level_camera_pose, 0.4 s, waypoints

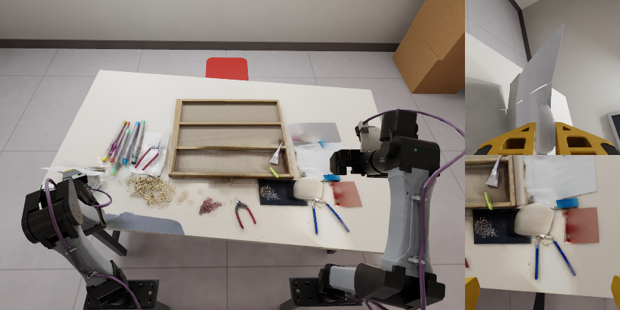R 347 629 388, -2 89 45, 100 3 -1, 93. L -550 833 463, -68 13 72, 20 -91 36, 9. Camera 932, 2 83 55, 100 -2 0
R587657347498589545600503499093 L362708366432513572520409536009

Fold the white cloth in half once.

L363712363427520565513410542006
